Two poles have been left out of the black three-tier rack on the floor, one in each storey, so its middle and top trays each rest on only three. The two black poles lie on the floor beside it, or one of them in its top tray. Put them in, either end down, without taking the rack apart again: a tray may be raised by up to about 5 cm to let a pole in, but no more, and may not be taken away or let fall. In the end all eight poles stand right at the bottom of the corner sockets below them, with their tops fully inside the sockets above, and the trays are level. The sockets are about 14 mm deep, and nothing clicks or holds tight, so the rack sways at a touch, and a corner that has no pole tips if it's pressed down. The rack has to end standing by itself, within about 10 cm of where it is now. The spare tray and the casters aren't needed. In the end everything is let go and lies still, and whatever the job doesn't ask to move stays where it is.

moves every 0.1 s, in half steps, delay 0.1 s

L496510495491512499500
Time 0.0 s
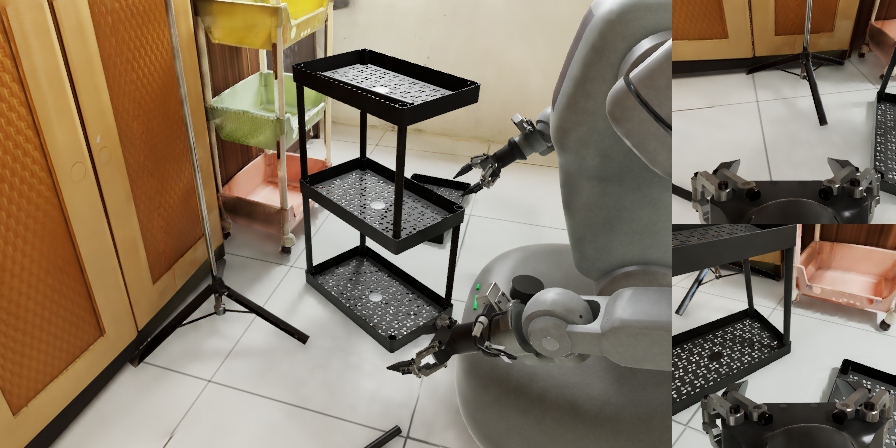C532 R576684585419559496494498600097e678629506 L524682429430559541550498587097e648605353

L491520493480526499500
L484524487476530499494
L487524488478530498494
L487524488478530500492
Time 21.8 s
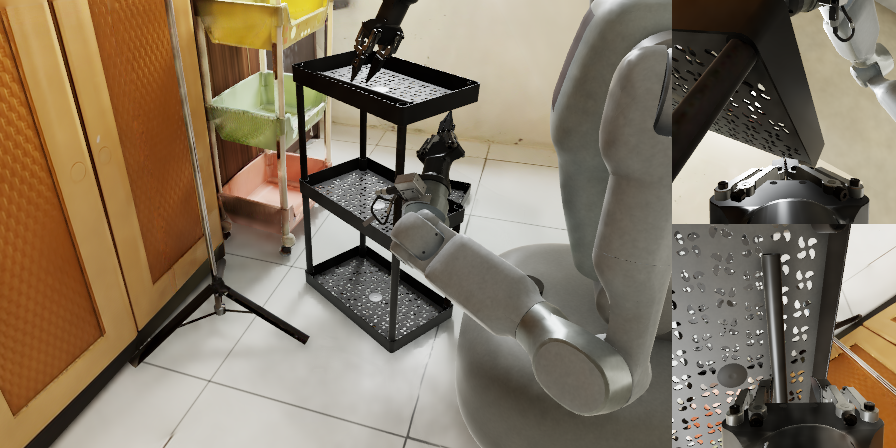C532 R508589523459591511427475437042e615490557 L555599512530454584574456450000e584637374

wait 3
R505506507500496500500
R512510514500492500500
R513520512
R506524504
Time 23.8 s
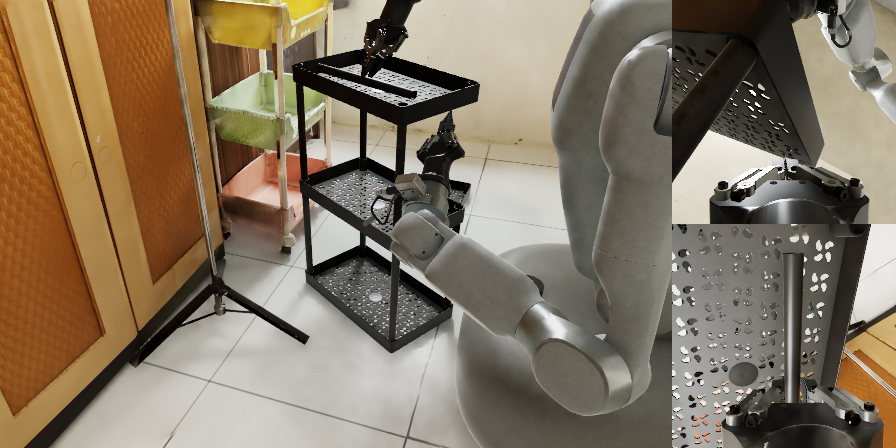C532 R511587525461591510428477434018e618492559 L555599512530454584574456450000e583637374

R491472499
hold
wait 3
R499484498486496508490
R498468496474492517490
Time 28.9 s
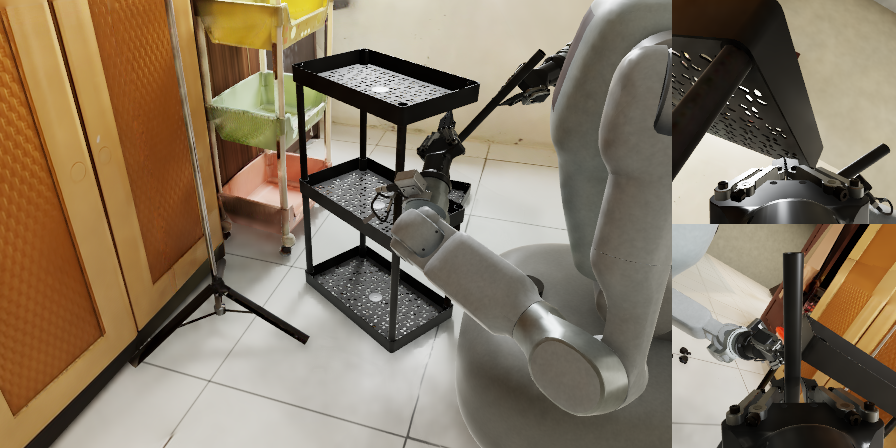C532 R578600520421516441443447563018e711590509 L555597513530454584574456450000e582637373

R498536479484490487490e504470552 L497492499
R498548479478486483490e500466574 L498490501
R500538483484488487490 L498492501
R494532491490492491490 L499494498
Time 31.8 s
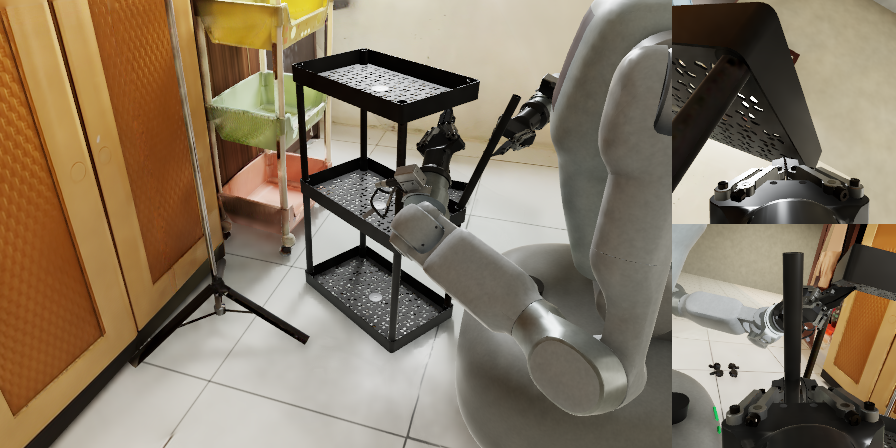C532 R575624514432518429427474564018e707587530 L555595513530454584574456450000e581636373

R491496499500500494490
R489498500499500492490
R491498499499500492490
R489498500500500494490
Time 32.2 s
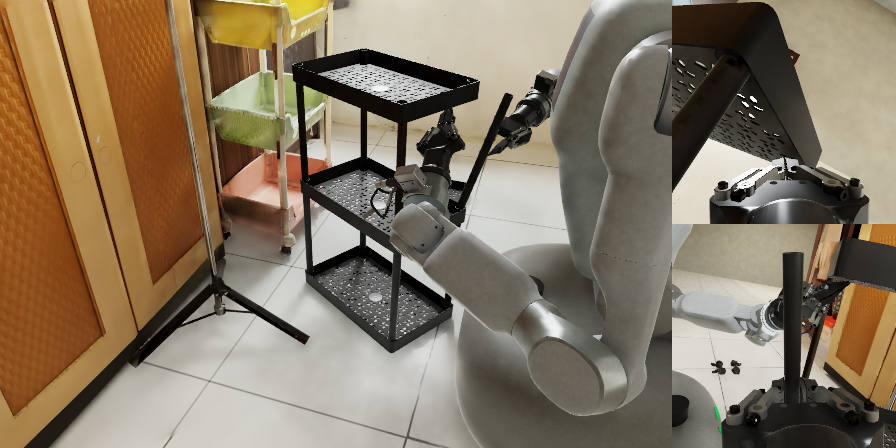C532 R573624514432521429426479564018e706586533 L555595513530454584574456450000e581636373

R489496500499500492490
R494496500
R497496499
hold
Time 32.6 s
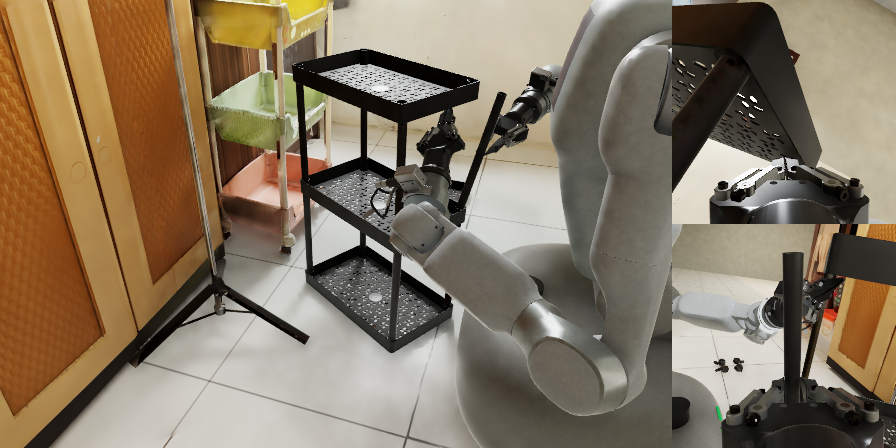C532 R571624514433523429426482565018e706585536 L555595513530454584574456450000e581636373

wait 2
L500492500
L501484497
R494500502498500496490 L501480497
R490500502499502492490 L501482497
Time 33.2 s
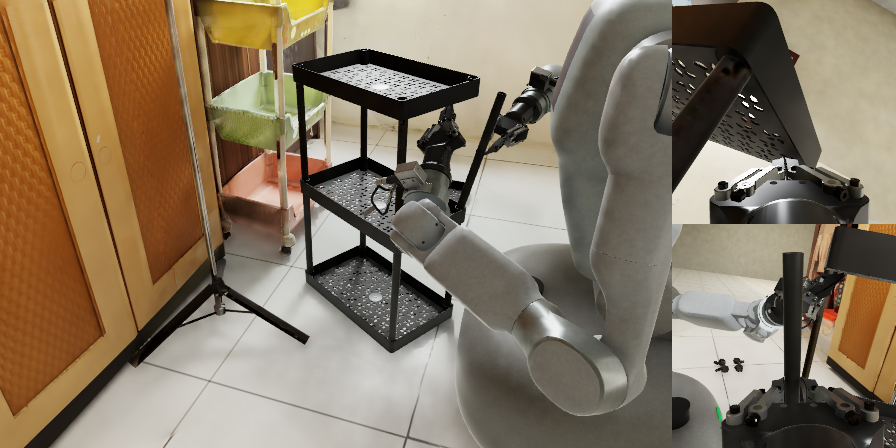C532 R571624514433524429426483565018e705585536 L555593512530454584574455450000e581636373

R486500503499500492490 L501490497
R487500501499500492490 L501496497
R486504502500500489490
R485502500500500489490
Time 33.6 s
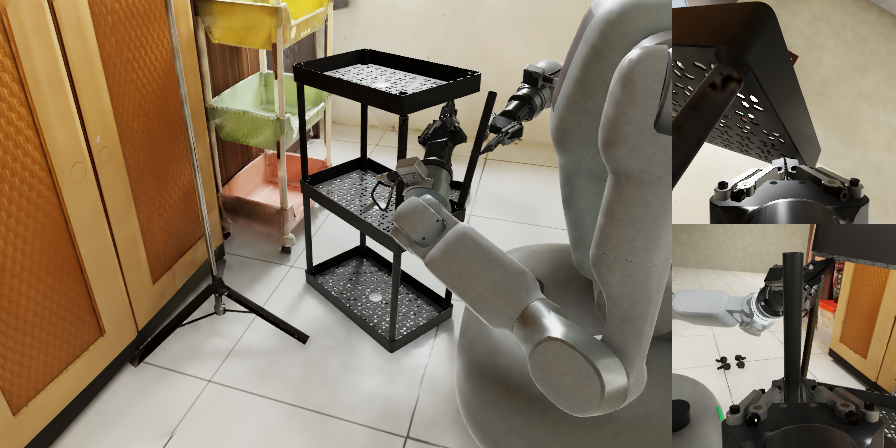C532 R569625515434527430425489566018e704584540 L556591512530454584574456449000e581636372

R483502500498500490490
R483502500498500490490
R489502500500498494490
R491502499500498494490
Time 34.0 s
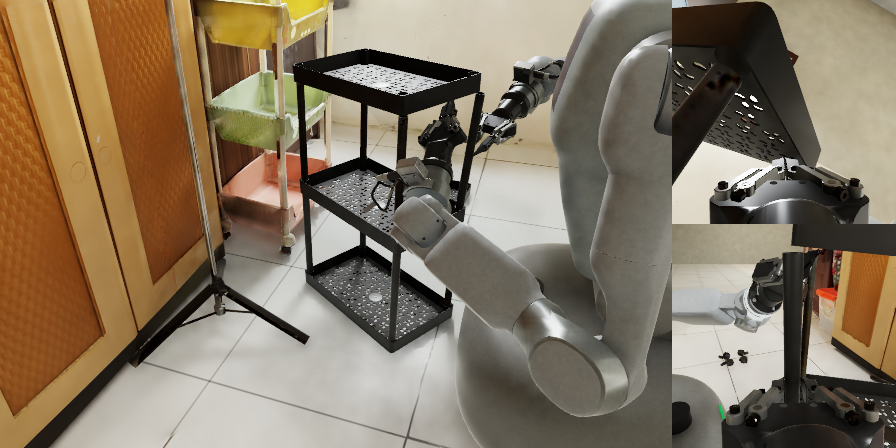C532 R565625515436532430425495566018e701583545 L556591512530454584574456450000e581636372

R489504500499500492490
R490504502499500492490
R494502500
hold
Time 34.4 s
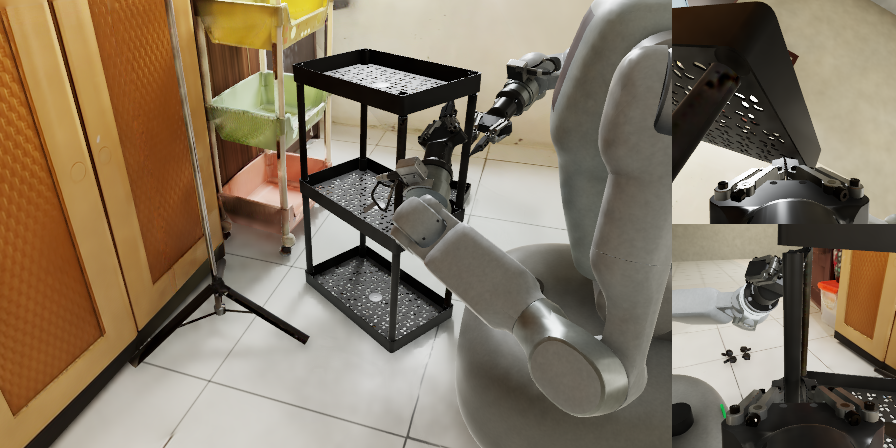C532 R564626515438534429425499566018e699583549 L556591512530454584574456450000e581636372

R500502500500500500522 L500504500
R500502500500500500522 L500510500
R500502500499500498518 L498508501
R500502500500500500505 L501506502
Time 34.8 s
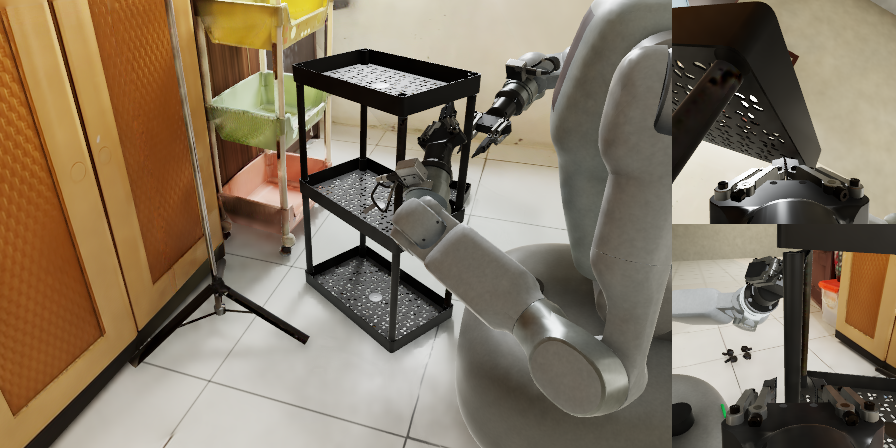C532 R563626515438535429424500566036e699583549 L555592512529454584574455450000e581636372

hold
hold
hold
hold
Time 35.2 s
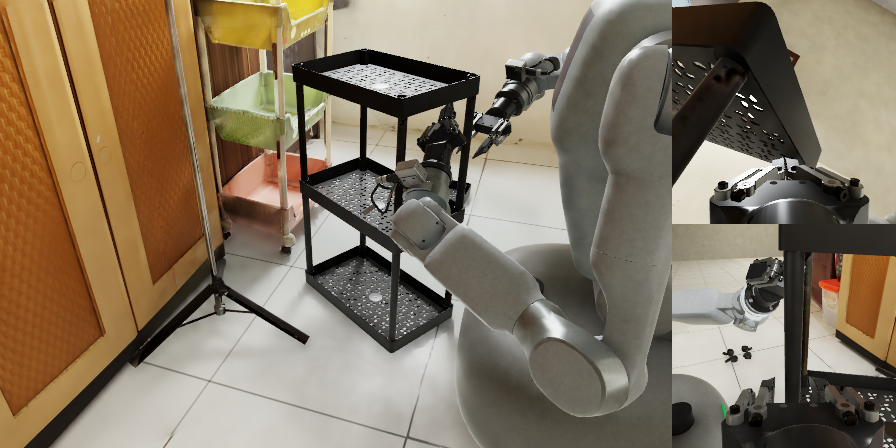C532 R563626515439535429424499565038e699583550 L555593512529454584574455450000e581636372

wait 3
R500500500500500500508
R500500500500500500508
R500500500500500500506 L500504500
L500506500
R513496516 L498512501
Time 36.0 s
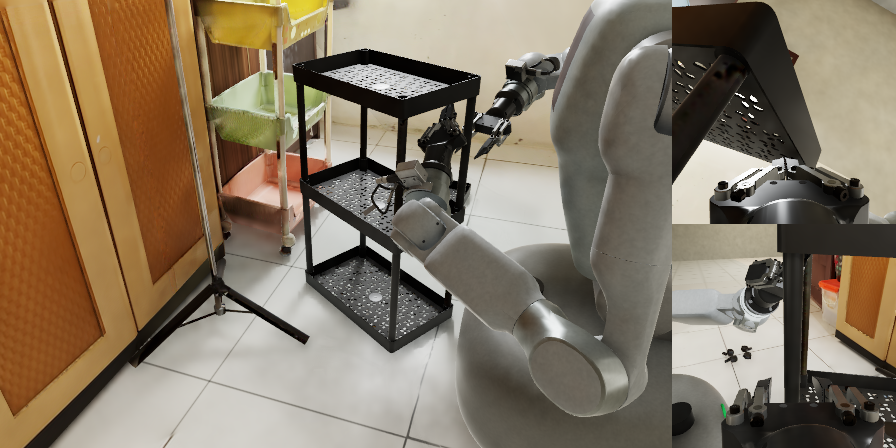C532 R563626515438535429424499565045e699583549 L555593512530454584574456450000e582636372

R525492531 L500514500
R531492539 L499522498
R532492541 L500526496
R528492538 L500526468
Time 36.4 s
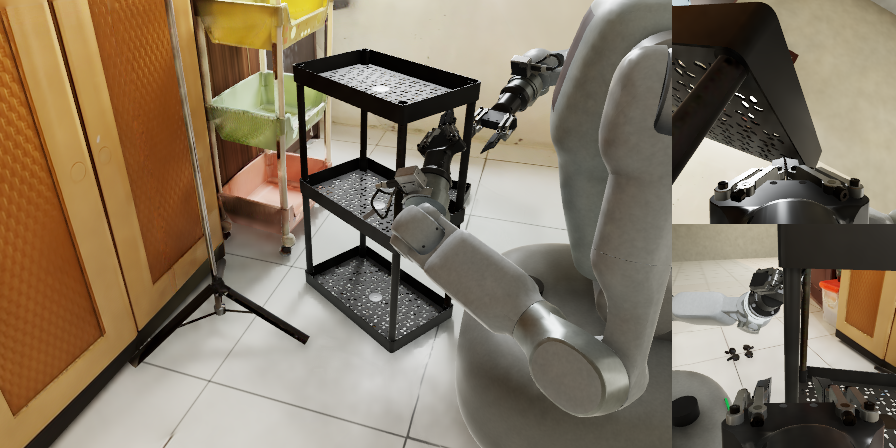C532 R568625520439534429424500565046e701582547 L555596512530454584574456449000e582636371

R524492531 L502522445
R521494524 L498516442
R512496514 L499506466
R510496513e505476507 L498504473
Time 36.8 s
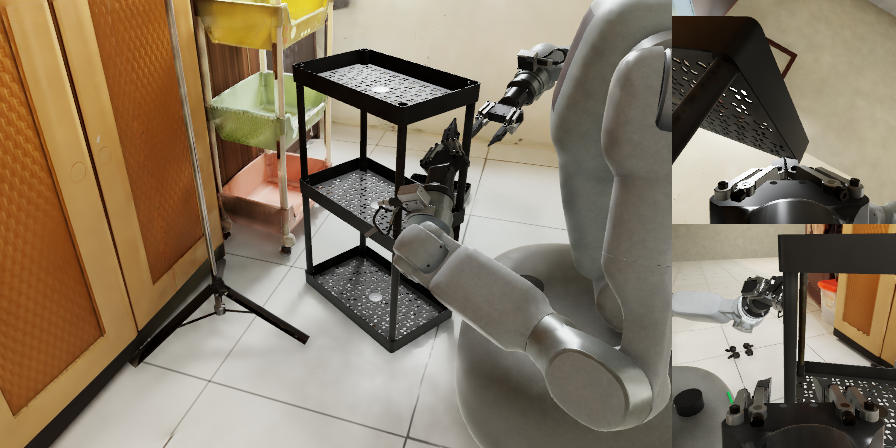C532 R573624526438534429424499565046e703581544 L556600503530454584574456449000e585634364

R512496513e506470509 L499504470
R512500513 L498508468
R508498510 L498506475
R507496508 L499504481
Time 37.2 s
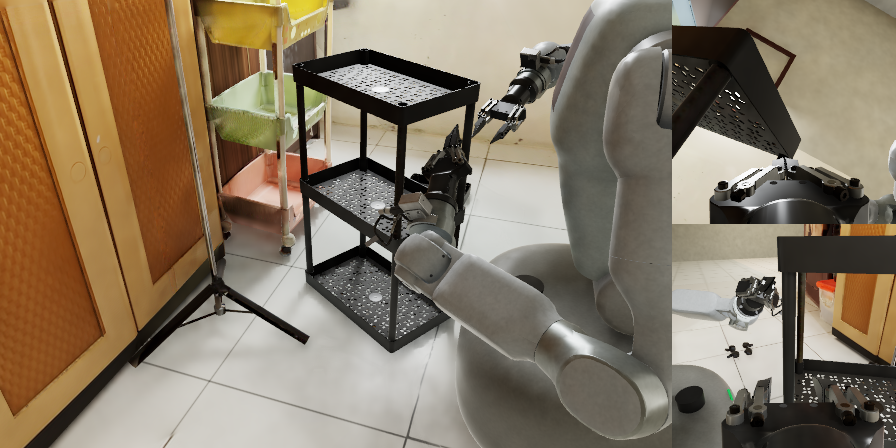C532 R575623528438534429425499566046e704577545 L556601497530454584574456449000e586632360

R507498506e501476508 L498502484
R507498506e502470510 L498502486
R506500504 L498502486
R504498505 L498502486
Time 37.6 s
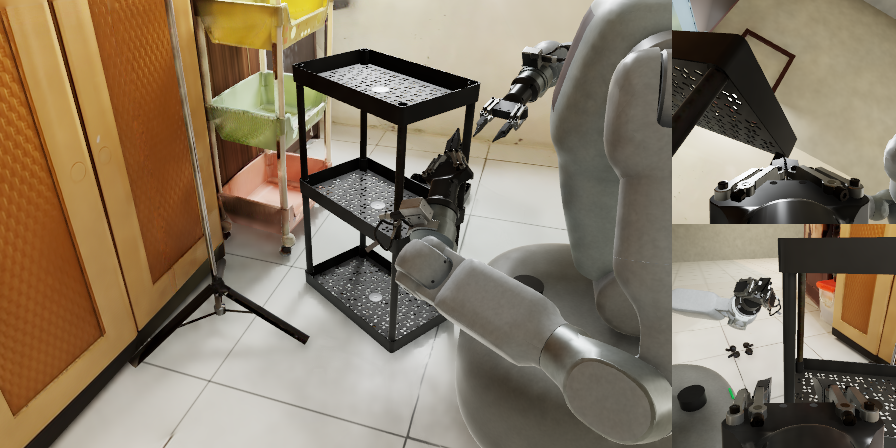C532 R576623529438534429425500566046e704574545 L556601494530454584574456449000e587630358

R504498505 L498504486
R503498503e500484506 L499502492
Re500484506
hold
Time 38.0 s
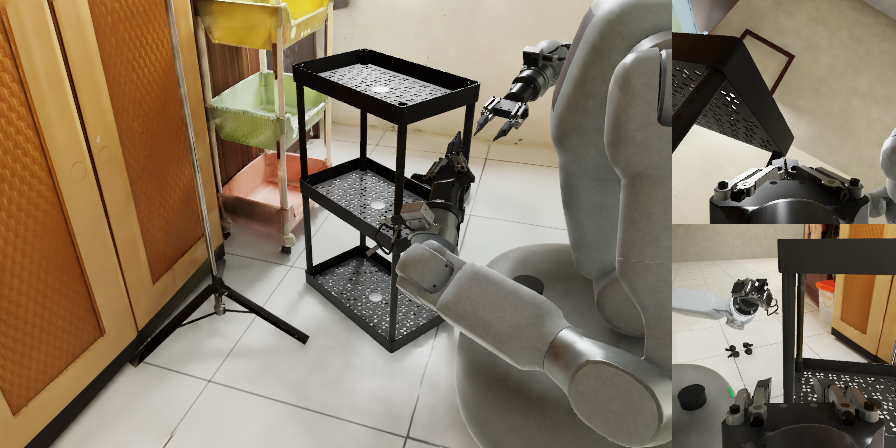C532 R576623530438534429425499566046e704573546 L556602492530454584574456449000e587630356

hold
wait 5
L495508472499500498515
L490514444499500498515
L487518436498500501528
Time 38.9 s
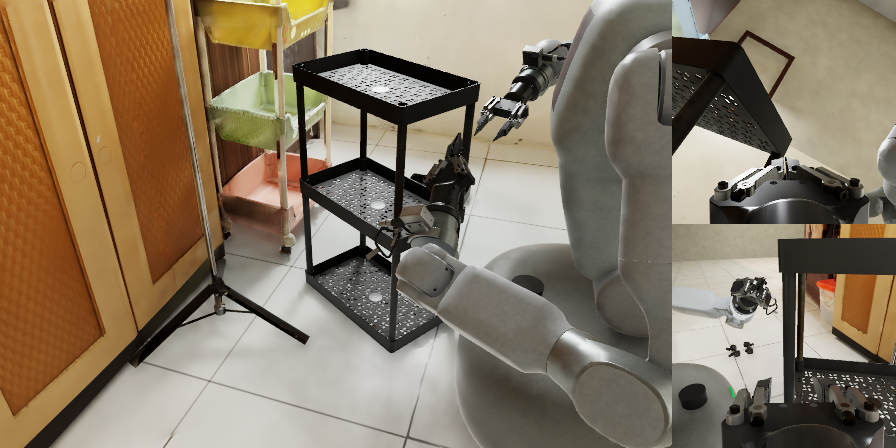C532 R576622530438535429424500566046e704572546 L556602488529454584574455449006e588628354

L488514449498500501520
L490512459500500500512
L495508476
L495508483500500500517
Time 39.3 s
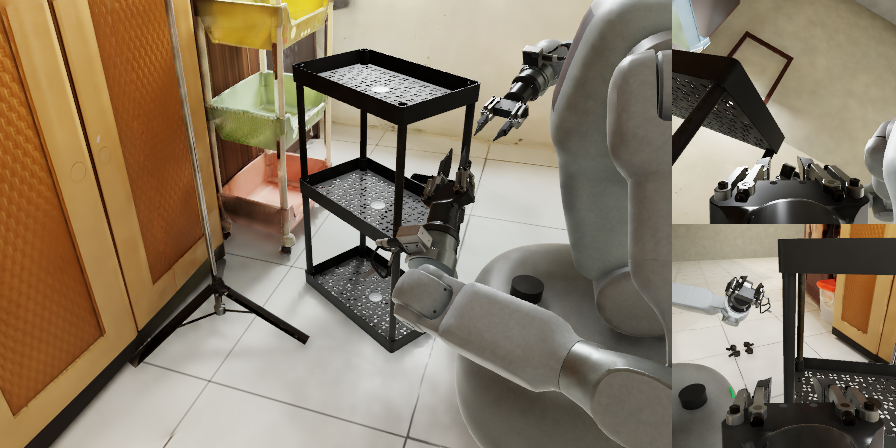C532 R576622530438535429424500565046e704572546 L554605479530454584574455449029e589624347

L496504480500500500517
L495506478500498500512
L497506482e491484482
L498506484e486484482
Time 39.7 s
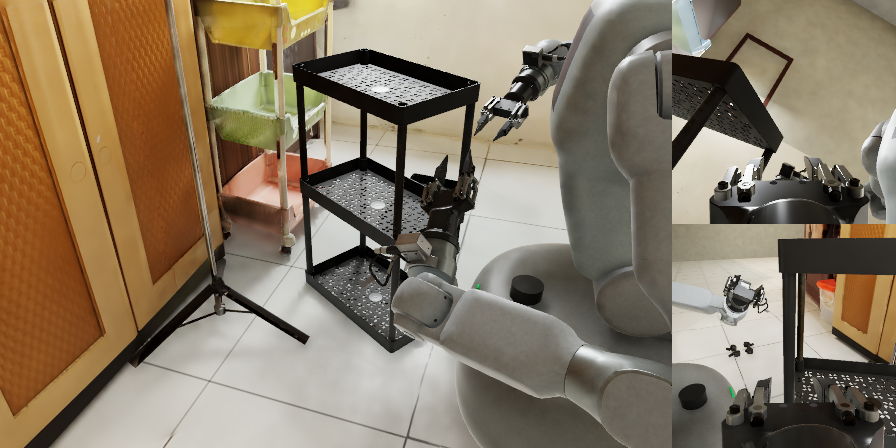C532 R576622530438535429424500565046e704572546 L553606475529454584574455450045e589622345

L499506487
L499504487
L498506486
L496504491
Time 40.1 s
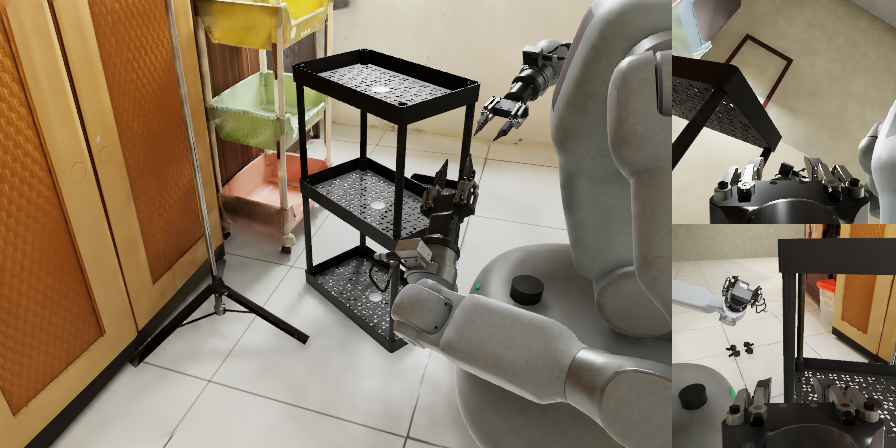C532 R576622530438535429424500565046e704572546 L552606472529454584574455450045e588619342

Le489492494
Le489494494
hold
hold
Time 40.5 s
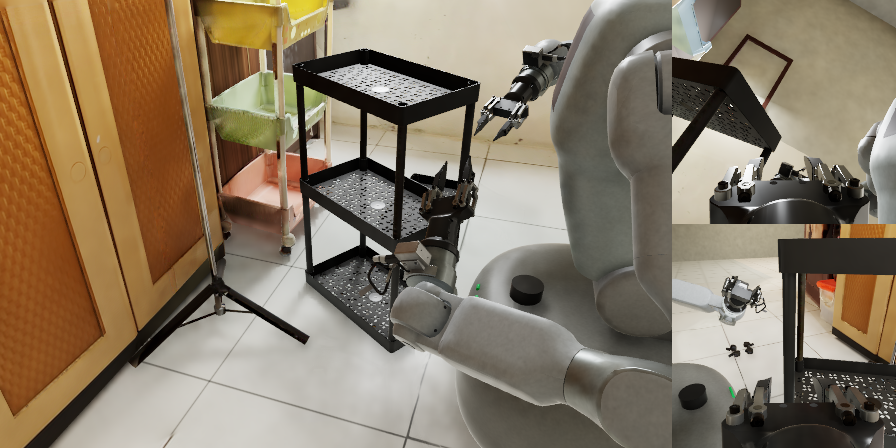C532 R576622530438535429424500565046e704572546 L552607471529454584574455450045e587618341

hold
hold
hold
hold
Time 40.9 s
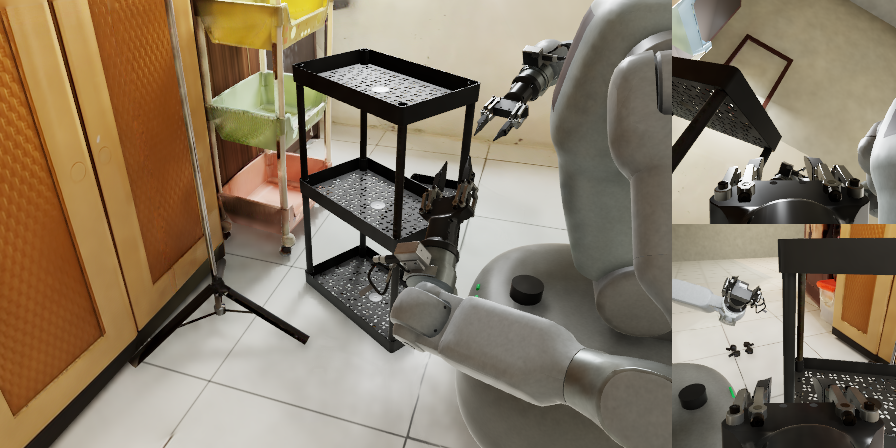C532 R576622530438535429424500565046e704572546 L552607471529454584574455450045e587618341

hold
hold
hold
hold
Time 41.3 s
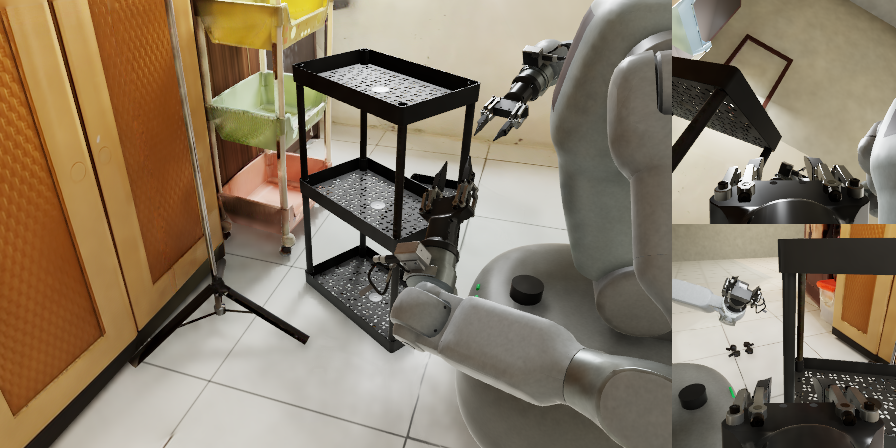C532 R576622530438535429424500565046e704572546 L552607471529454584574455450045e587618341

hold
hold
hold
hold
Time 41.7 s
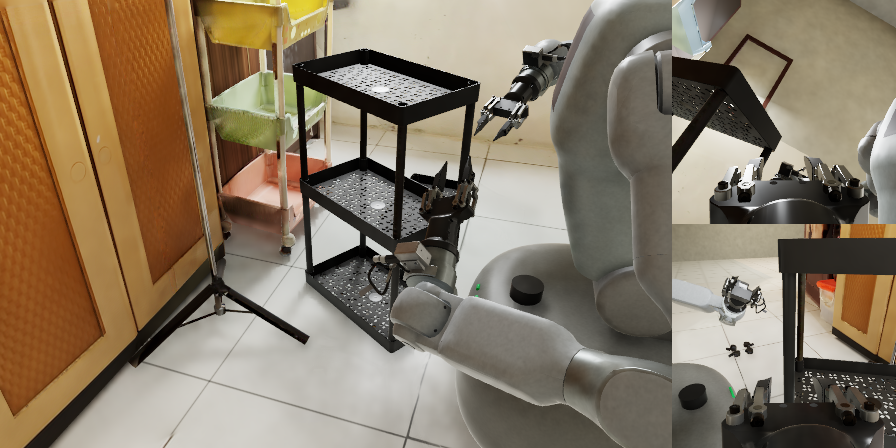C532 R576622530438535429424500565046e704572546 L552607471529454584574455450045e587618341

done
